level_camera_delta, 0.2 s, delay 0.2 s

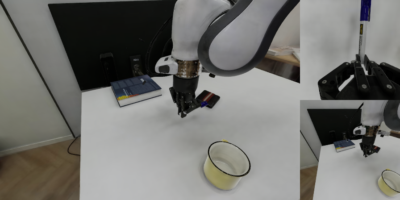R 107 329 374, 5 100 6, 48 3 -88, 15. Camera 410, -2 58 81, 100 4 0

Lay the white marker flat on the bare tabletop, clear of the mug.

R513527499498500496485
